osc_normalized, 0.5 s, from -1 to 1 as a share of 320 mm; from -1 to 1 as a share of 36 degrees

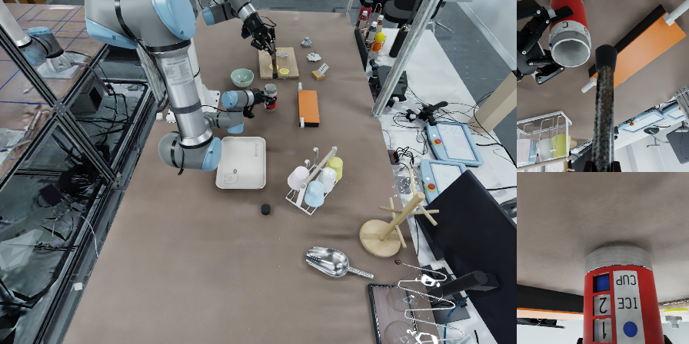R 415 13 85, 62 66 -43, -73 68 0, 68. L 411 37 322, 62 -50 -60, 73 66 20, 21. Camera 413 -1138 1000, -3 58 -81, 100 6 0

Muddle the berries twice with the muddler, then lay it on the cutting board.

[0.000, 0.000, 0.000, 0.000, 0.000, 0.000, 0.35, 0.018, 0.172, -0.199, 0.532, -0.267, -0.387, 1.00]
